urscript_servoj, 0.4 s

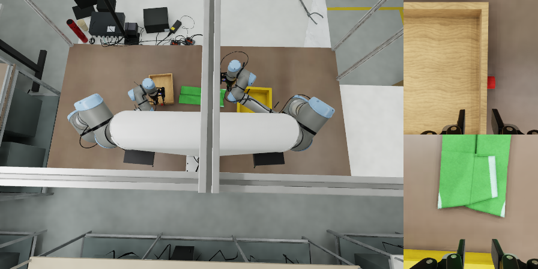R joints 46 -52 101 -103 119 -33, 501 -190 195, 0 0 -100, 100 -2 0, 33. L joints -44 -101 -103 -104 -117 27, 434 388 72, 0 0 -100, -100 -10 0, 34. Camera -196 13 1655, 21 0 -98, 1 -100 0
servoj([0.8025, -0.9026, 1.7599, -1.7911, 2.0838, -0.5758]) # right
rq_move(158) # right
servoj([-0.7683, -1.7583, -1.7946, -1.8080, -2.0433, 0.4720]) # left
rq_move(157) # left

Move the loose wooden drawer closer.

servoj([0.8000, -0.9043, 1.7602, -1.7900, 2.0831, -0.5758]) # right
rq_move(157) # right
servoj([-0.7600, -1.7578, -1.7779, -1.8276, -2.0397, 0.4663]) # left
rq_move(156) # left
